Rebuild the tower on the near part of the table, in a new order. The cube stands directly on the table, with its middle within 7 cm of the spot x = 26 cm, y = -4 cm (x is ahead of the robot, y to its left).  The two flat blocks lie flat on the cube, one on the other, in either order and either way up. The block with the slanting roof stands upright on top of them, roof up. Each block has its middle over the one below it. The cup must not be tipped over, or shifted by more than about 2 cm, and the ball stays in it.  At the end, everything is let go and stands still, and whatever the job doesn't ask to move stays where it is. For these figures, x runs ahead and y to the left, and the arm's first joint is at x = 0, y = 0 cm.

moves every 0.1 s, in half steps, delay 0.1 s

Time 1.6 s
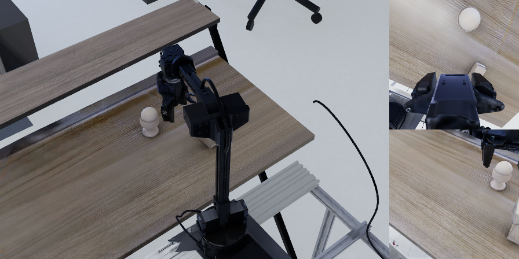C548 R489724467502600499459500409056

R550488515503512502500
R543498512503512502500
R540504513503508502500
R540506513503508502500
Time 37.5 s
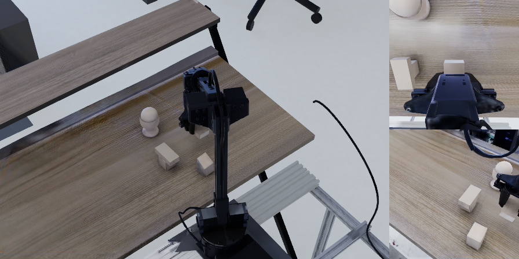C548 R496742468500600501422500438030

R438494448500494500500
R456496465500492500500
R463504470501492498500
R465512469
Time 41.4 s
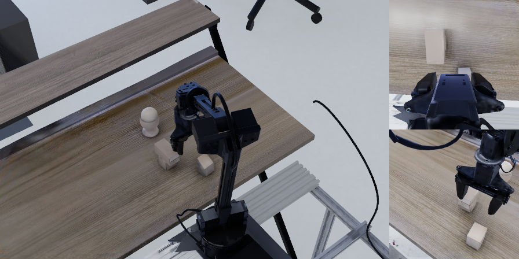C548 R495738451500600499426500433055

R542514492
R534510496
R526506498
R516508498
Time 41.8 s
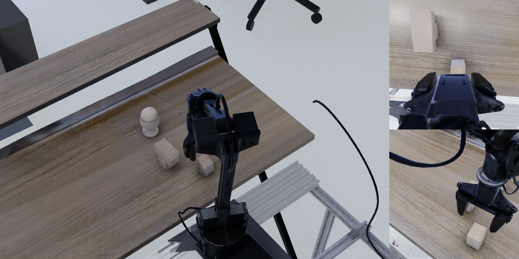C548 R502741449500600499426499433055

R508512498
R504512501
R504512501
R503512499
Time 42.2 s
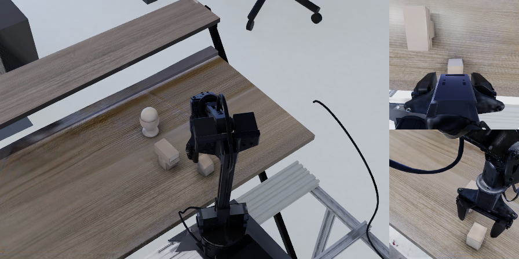C548 R502743450500600501425501434055

R503516499
R503510499
R503504499
hold
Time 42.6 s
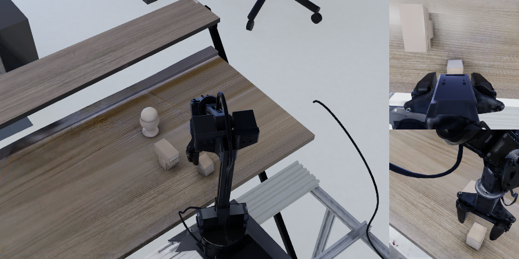C548 R502745450500600501425501434055

hold
R502518501498498499500
R502534501
R501542496497496501500
R501540496
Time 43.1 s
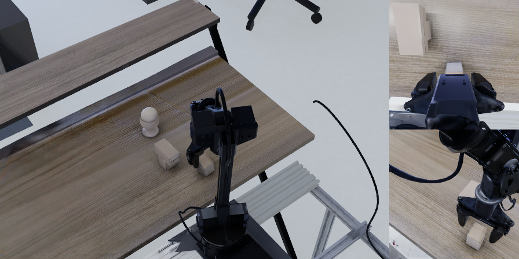C548 R502750450501600502426501432055

R499532497
R499526497
R499514497497500501494
R499504497499500502494
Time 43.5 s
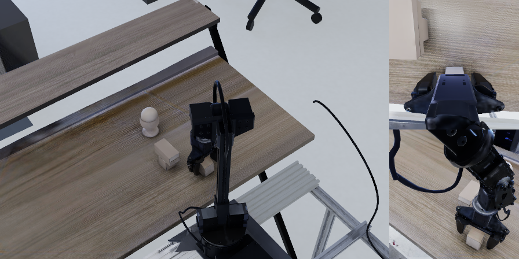C548 R503755450501600501427501432053

R500502500500500500488
R500502500500500500488
R500500500500502500488
R500500500500500500488
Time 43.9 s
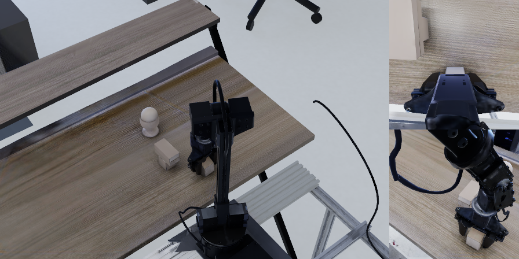C548 R503755450501600501427501432038

R500500500500500500488
R500500500500502500488
R500500500500500500488
R498500499500500500494
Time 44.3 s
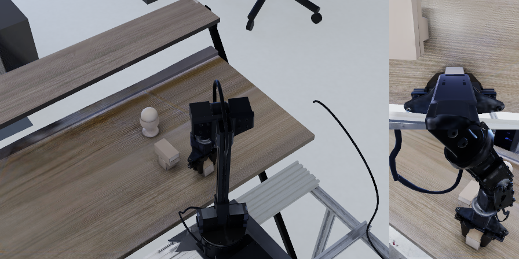C548 R503755450501600501427501432031

R500500500500500500494
R501486498500500500494
R500472500500500500504
R500460500
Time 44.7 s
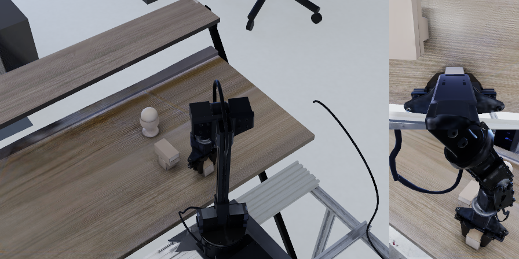C548 R503754449501600498427500432031

R501452503
R498466506
R498482506
R499492502
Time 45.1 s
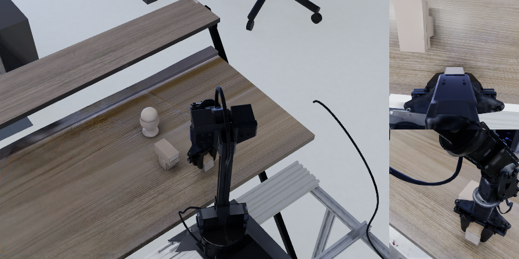C548 R502749449501600499427499432031

R501492503
R501492503
R499494502
R501496503
hold
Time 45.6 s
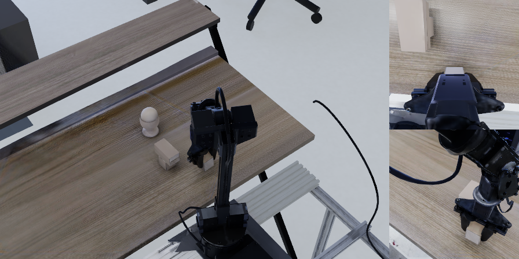C548 R502748449500600499427500432031

hold
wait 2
R497484501
R494468501500502500500
R476448508
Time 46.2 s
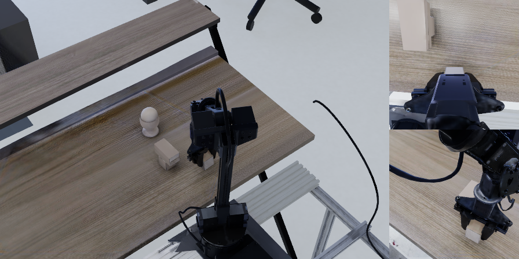C548 R502745449500600498426499432031

R456434511
R438450516504500501500
R428472514
R431484509
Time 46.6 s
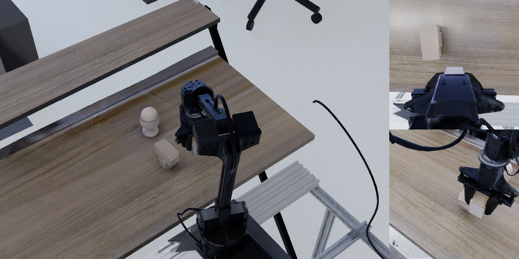C548 R493734452499600501422500437031

R455492506499494497500
R464512502
R466522504
R467522506
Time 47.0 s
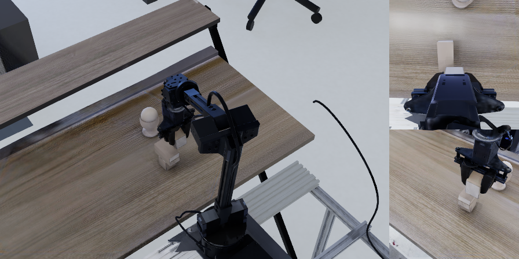C548 R485734453500600499423500436031

R471520507
R476518503
R483512503
R491514503
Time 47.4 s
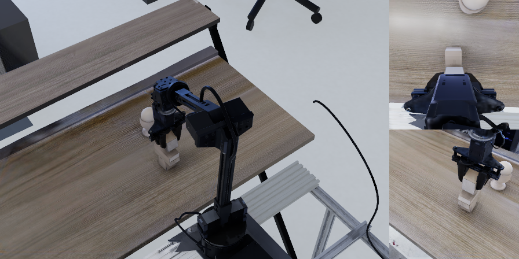C548 R481736453501600499424500435031

R495518504
R496520502
R497522501
R498520499
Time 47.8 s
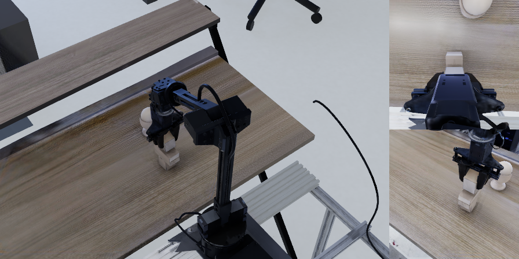C548 R480738455500600501424501435031

R501516498
R500510500
R500510500
R500508500
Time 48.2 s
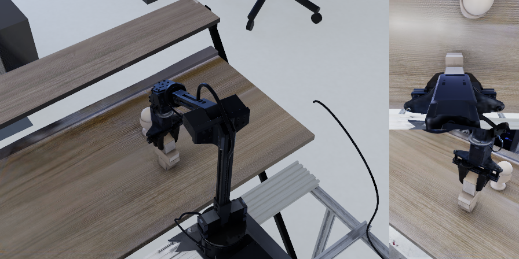C548 R480739455500600500424500435031

R500508500
R498506499
hold
hold
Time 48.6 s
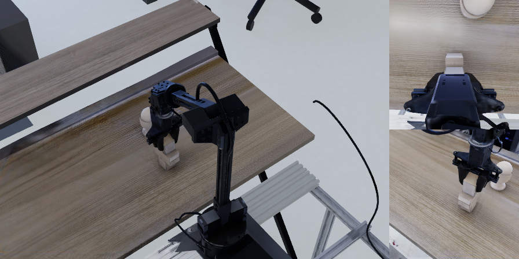C548 R480740455501600501424501435031

hold
R500500500500502500514
R500500500500502500512
R500500500500500500508
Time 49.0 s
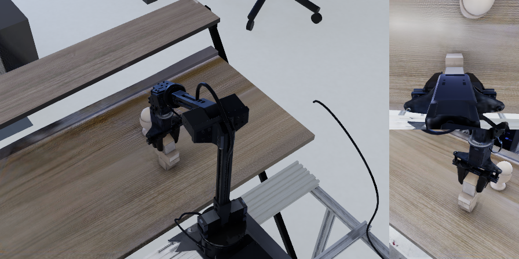C548 R480740455501600501423501436041

hold
hold
hold
R500482500500500500515
R500464500500500500515
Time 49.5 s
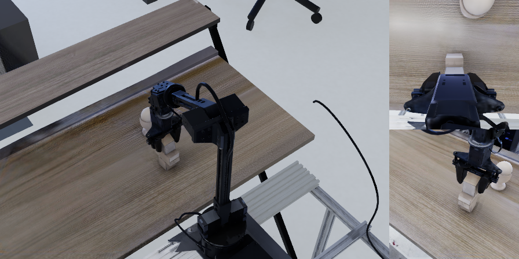C548 R480740455501600500423501436048

R501436498502500501508
R499414502
R501420506505502503500
R505436506504504505500
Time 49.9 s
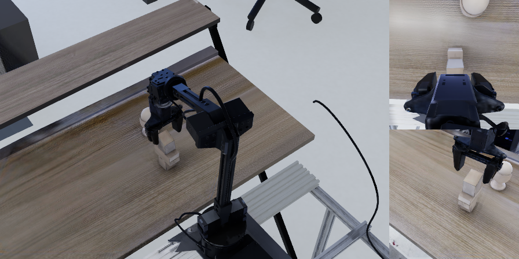C548 R480728454501600499424500435055

R508464503
R504482501
R503492499
R503494499
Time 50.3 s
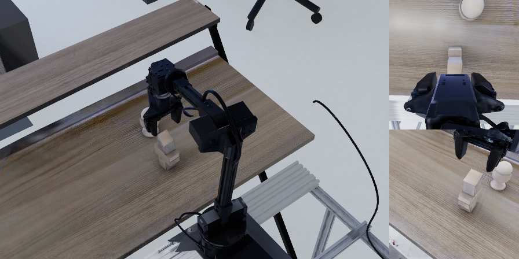C548 R480725454501600500424500435055

R503492499
R501492498
R502494501
R502496501
hold
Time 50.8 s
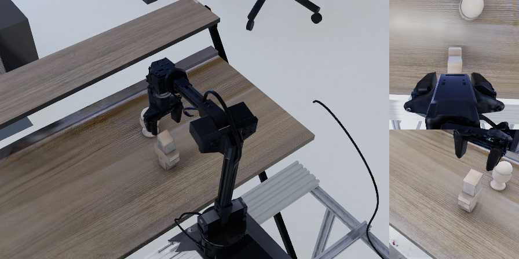C548 R480724454500600500424500435055

hold
hold
hold
hold
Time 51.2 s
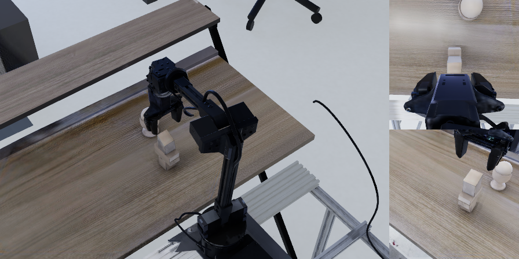C548 R480724454500600500423500436055

hold
hold
hold
hold
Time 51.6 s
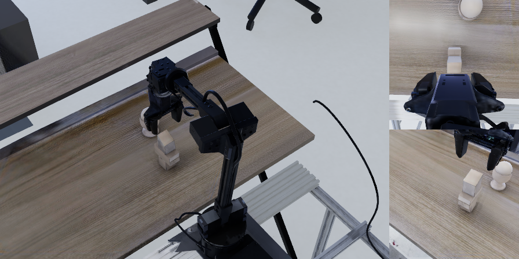C548 R480724454500600500423500436055

hold
hold
hold
hold
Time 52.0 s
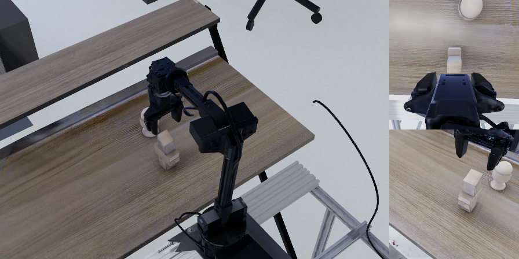C548 R480724454500600500423500436055

done
